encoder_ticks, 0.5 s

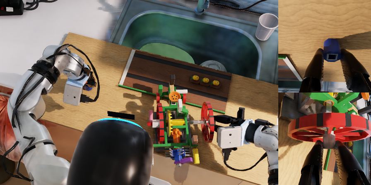R joints -6 -67 4 12 14 -44 60, 260 -198 92, 38 72 -58, 73 15 67, 18. L joints -83 54 -75 37 64 -70 -23, 353 185 39, 25 -5 -97, 13 99 -2, 25. Camera -90 -50 860, 47 8 -88, 16 -99 0
1984,1285,2098,2179,2206,1547,2734,18,1104,2666,1193,2469,2778,1253,1786,25

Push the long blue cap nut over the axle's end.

1984,1285,2098,2179,2206,1547,2733,0,1104,2657,1189,2476,2777,1250,1775,0
